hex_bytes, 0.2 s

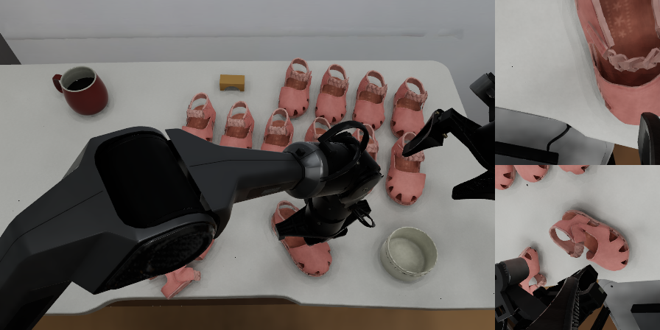R 273 486 285, -47 88 9, 78 46 -43, 96. L 113 612 233, 0 100 0, 96 0 28, 15. Camera 712, 0 86 52, 100 0 0

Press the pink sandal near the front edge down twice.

8008008008008008000677E180382780E807736DA1
